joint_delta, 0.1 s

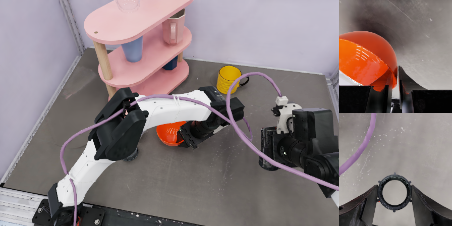R joints 18 51 45 -42 3 2, 230 -236 154, 63 17 -75, 27 -96 1, 50. L joints -54 132 111 -74 -20 -8, 281 17 52, 23 25 -94, -68 -65 -34, 6. Camera -119 -18 749, 59 11 -80, 18 -98 -1

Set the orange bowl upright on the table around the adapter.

R500500500500500500459 L490472477515519485494
